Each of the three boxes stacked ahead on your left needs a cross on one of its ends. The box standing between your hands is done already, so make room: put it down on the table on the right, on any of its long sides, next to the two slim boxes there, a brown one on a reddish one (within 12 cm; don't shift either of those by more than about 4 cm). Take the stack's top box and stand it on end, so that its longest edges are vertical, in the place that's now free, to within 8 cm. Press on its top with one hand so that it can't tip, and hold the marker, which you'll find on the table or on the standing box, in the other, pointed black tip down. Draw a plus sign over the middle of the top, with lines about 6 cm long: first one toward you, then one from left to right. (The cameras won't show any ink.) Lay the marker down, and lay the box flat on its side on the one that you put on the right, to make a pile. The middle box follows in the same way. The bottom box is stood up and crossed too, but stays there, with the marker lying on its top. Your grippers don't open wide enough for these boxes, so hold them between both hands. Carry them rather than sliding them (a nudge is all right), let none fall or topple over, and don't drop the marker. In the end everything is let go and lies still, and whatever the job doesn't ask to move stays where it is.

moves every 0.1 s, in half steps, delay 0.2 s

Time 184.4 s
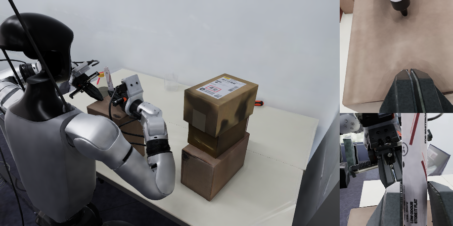C531 R454582424425485564565501576015e494610355 L444594430576550458442522421000e369577427

R519504492 L496512498497500506500
R519504492 L494512499497500506500
R519504492 L494512499497500506500
R515504492 L494512499497500506500
R510504497 L494512499497500506500
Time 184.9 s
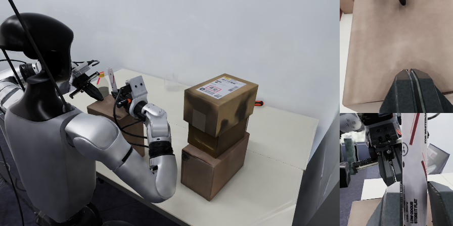C531 R457582422425485564565501576015e494609353 L444594430576550458442522421000e369577427

R506504499 L494512499497500506500
R504504500 L496512498497500506500
R504504500 L496512498497500506500
R504504500 L496512498497498506500
R504504500 L494512499497498506500
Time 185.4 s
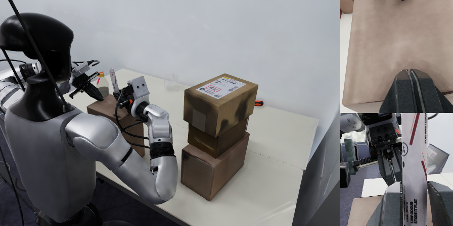C531 R458582422425485564565501576015e494609352 L444594430576550458442522421000e369577427

L494512499497498506500
L494512499497498506500
L494512499497498506500
L496512498499500506500
R500494502 L494500499497500506500
